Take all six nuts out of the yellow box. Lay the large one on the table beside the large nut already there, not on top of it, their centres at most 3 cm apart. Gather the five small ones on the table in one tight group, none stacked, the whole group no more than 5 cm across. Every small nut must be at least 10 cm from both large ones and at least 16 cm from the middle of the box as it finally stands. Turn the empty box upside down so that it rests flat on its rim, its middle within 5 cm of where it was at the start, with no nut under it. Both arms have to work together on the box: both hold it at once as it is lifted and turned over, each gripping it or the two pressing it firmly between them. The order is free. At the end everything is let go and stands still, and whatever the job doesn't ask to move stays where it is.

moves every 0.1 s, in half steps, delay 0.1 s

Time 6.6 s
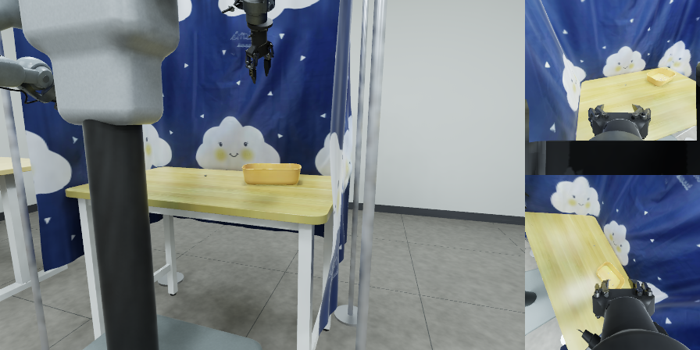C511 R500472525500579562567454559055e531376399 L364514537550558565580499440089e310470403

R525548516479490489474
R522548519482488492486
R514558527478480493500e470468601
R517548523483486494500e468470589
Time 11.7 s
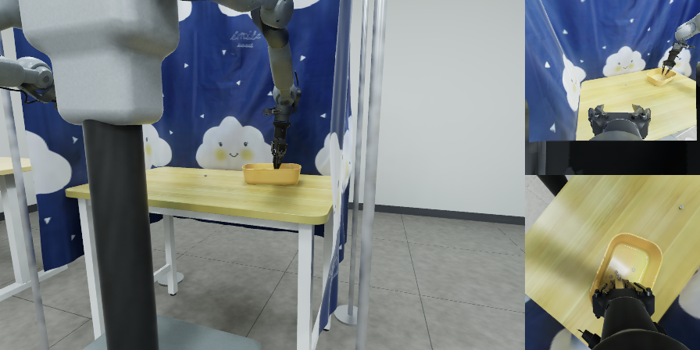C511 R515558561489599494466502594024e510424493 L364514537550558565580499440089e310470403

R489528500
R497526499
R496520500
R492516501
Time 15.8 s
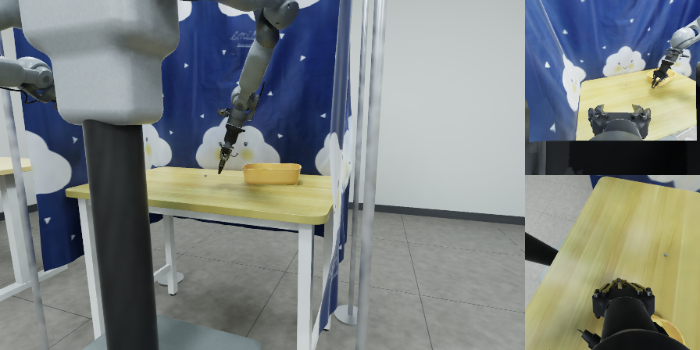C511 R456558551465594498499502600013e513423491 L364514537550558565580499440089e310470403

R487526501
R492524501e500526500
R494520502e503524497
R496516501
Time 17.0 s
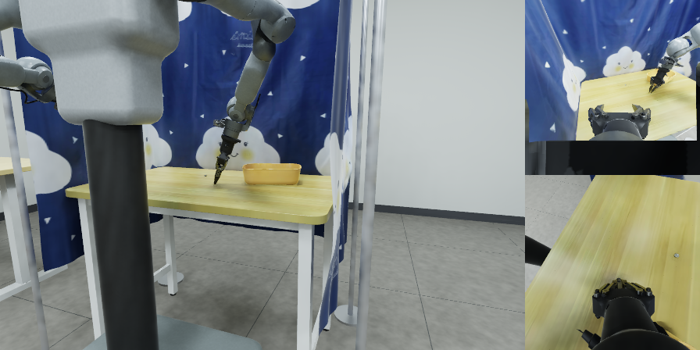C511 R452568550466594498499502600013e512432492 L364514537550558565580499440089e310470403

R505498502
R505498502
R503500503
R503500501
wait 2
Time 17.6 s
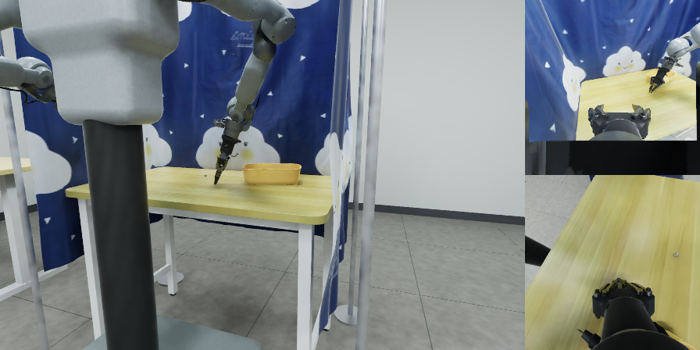C511 R453568551465594498499502600013e512433491 L364514537550558565580499440089e310470403

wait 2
R500498500501502502514 L500500500500500500460
R500498500501502502509 L500498500500500500460
R504480500500500500507 L524514495500514504460
R509460501 L547530489500528506468e436472546
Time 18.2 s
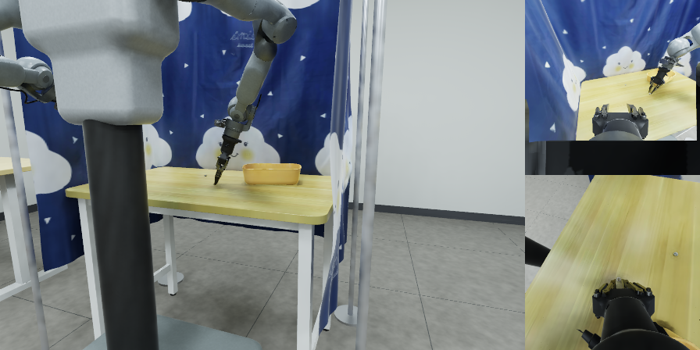C511 R453567550465594498500502600021e513432491 L365514537550558564579500438053e309469404

R519450506501498497500 L560538490499534509479e424472570
R526450505501494497500 L560544490497534510490
R519468504 L540526500500522504500
R527474503502494495500 L542524503498522507500
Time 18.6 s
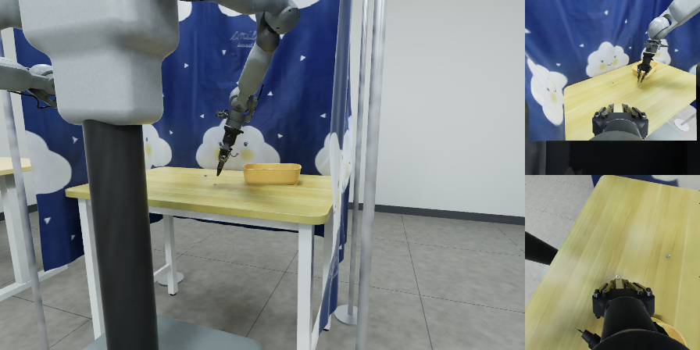C511 R456558551466594498498501600021e515426490 L376521536560561552563504423027e297466417

R534472500502490493500 L556530507499530509500e448494605
R525476503500492496500 L543520505500524504500e458488582
R532480505500494496500 L539524507498522507500
R544482503502490493500e510486492 L557528508499530509500
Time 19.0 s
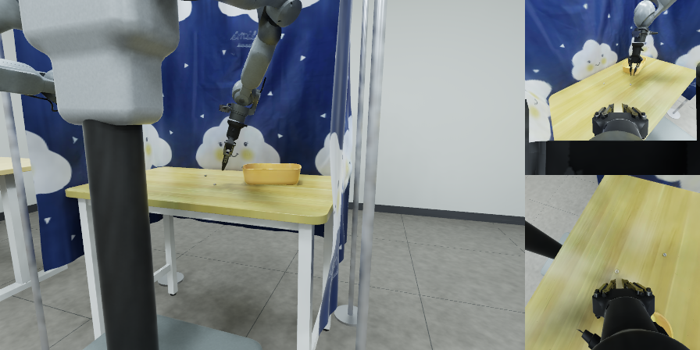C511 R461554551470595496492501600021e516421489 L385525536565564541548506413027e289465434

R537486507502494495500 L542518510500524506500
R535488508501494497500 L540522510500524506500e484486598
R543488507502490495500 L555526515501530508500e487484629
R538492509502494493500 L538518516500522506500
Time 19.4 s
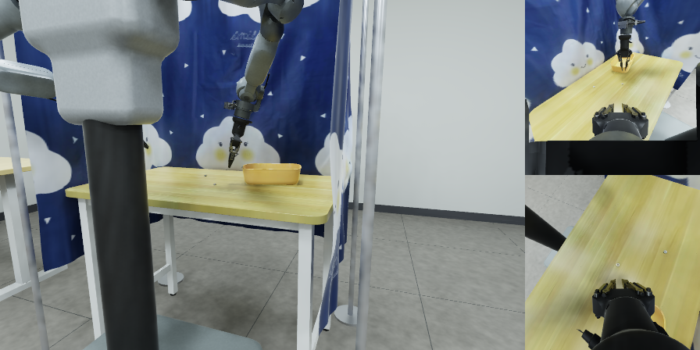C511 R470551552474597496484500599021e517419488 L397530539568568526527509404027e286465456

R539496507500494494500 L539520513498522507500
R545500506502490493500 L555526515499530509500
R536500505502494495500 L539516519502522506500
R538502505500494496500 L539518519500522506500
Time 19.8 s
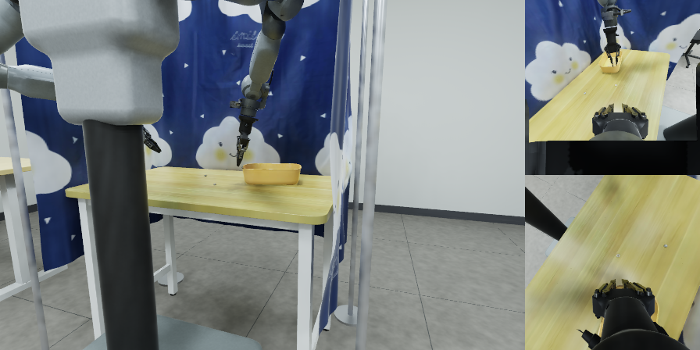C511 R477550554479598495480500598021e517418488 L406534542569571514510510401027e290468475

R549504505500490494500 L554526518499530509500e552538581
R539504507500494496500 L543514522500520504500
R536508504500492496500 L540516521500522506500
R544512505502490493500 L551526521499530509500
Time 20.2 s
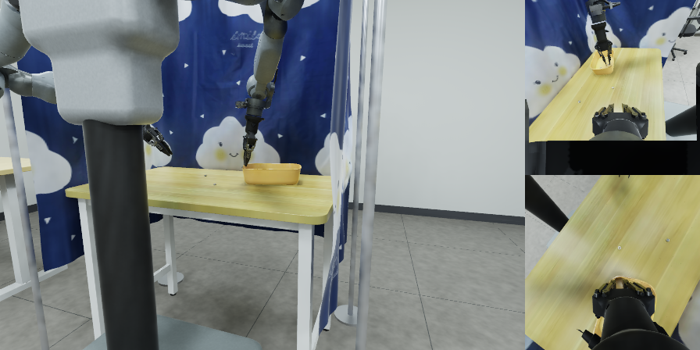C511 R484550555482598495474501597021e517418488 L414538544566575502493509401027e297473487

R535512502500494494500 L542516520500520504500
R533512502500492496500 L539518524500520506500
R542516503502488493500 L551526521501530508500
R535514502500494496500 L544516520501522504500
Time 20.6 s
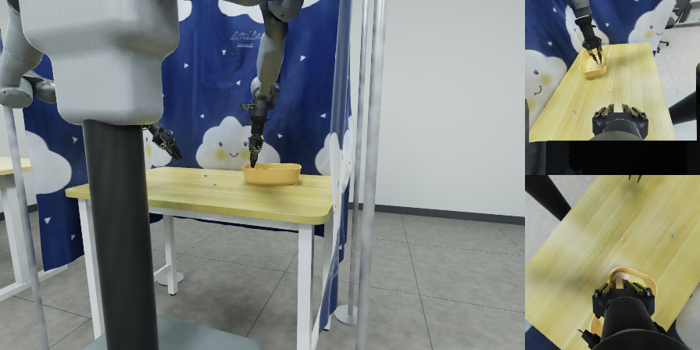C511 R492552556487599494468501595021e517419488 L423542547562578490473508404027e309479498

R529518504 L538520520500522506500
R538522505 L549530522500530511500
R534518500 L542518520500520506500
R534522500 L536522521498520507500
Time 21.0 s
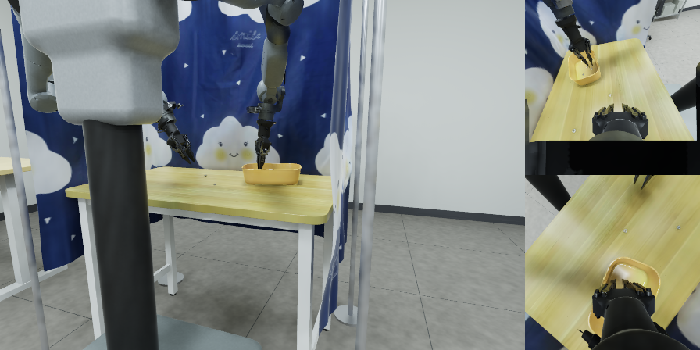C511 R499555557488599494466501594021e517422488 L433546550555581479456507411027e324481510

R539528502 L544532520500530511500
R532524501 L542520516500520506500e564480551
R525524499 L530524517500516506500e553474544
R524524502 L525532516499522509500
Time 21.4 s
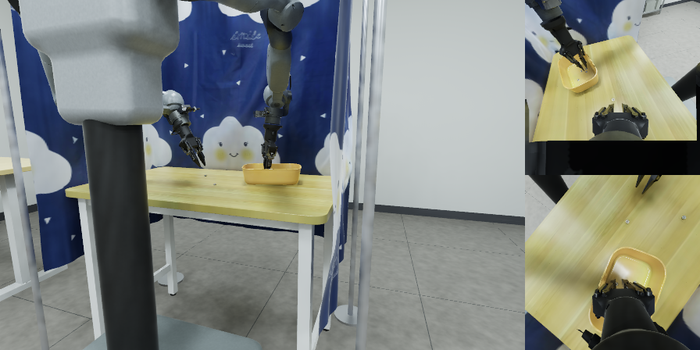C511 R505560558487599494466501594021e517426488 L441551554546583470440504420027e340479520

R523524500 L531524509498520507500
R516524498 L521522509500514506500
R510522498 L514524508500512506500e537478524
R506520500 L516520503500510504500e533476524
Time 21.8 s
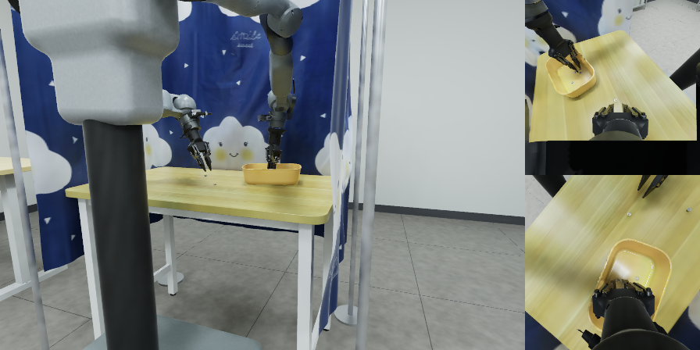C511 R509563558488599494467501594021e516430489 L447555554539584464431501428027e350477525

R506516500 L509514507501508504500
R504512499 L507514502501508502500
R502512499 L506512498501506502500
R500512500 L504512499499506503500e514482514
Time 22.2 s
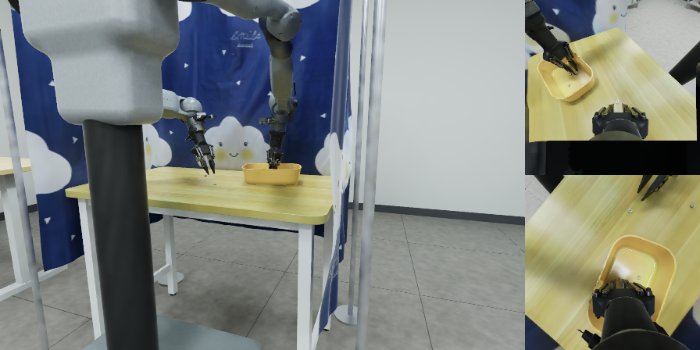C511 R510566558488599494467501594021e515432489 L449558555536585462426501433027e355474528

R499512498 L504510499499506503500e515478516
R499510498 L501510502501506504500
R500510500 L502510499
R500506500 L502506499
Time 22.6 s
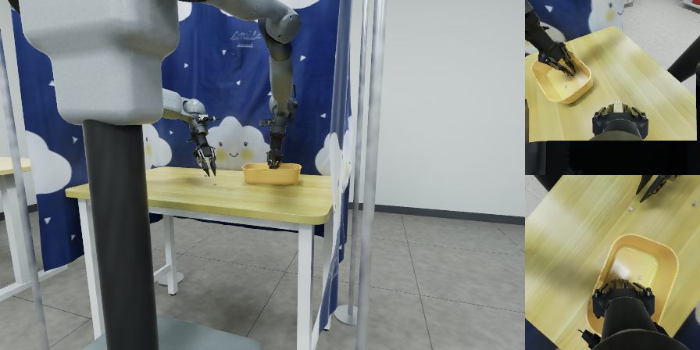C511 R510567558488599494467501594021e515433489 L450560554533585460424499436027e358472530

hold
R499504498
R499504498
R499504498
R499504496
R499504498
R499502498
R499502496
R499504496
R499502496
hold
R499502498
R499502496 L504510494
R499502496 L509520490
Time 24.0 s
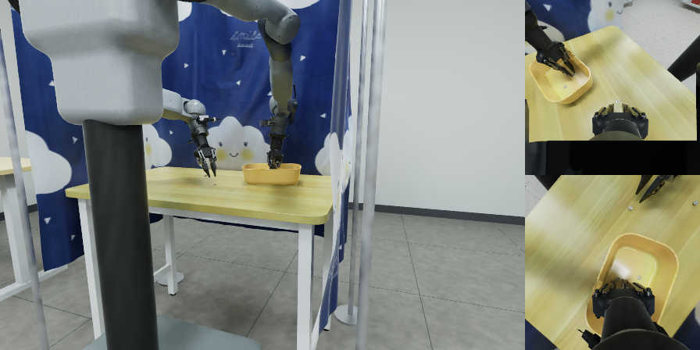C511 R510568558488599494466501594021e515434489 L451561554533586460423499436027e359472530

R499502496 L508522486
R499502496 L504520488
R499502498 L503516492e504492505
R499502498 L503514492e503488507
